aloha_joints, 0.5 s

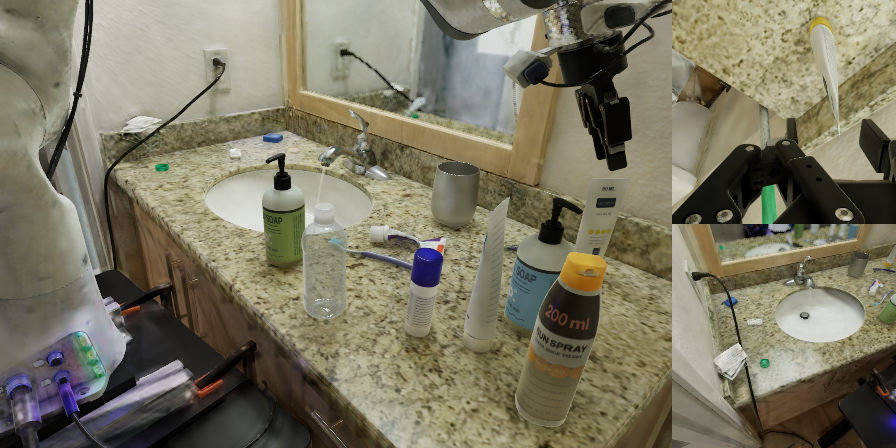R joints -39 25 6 -94 -22 138 38, 610 -446 198, 17 -35 -92, 86 51 -4, 50. Camera -100 -578 400, 66 60 -45, 68 -73 1
[-0.675, 0.442, 0.104, -1.647, -0.378, 2.410, 0.657, 0.57]

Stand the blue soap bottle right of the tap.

[-0.523, 0.291, -0.034, -1.833, -0.576, 2.312, 1.256, 0.56]
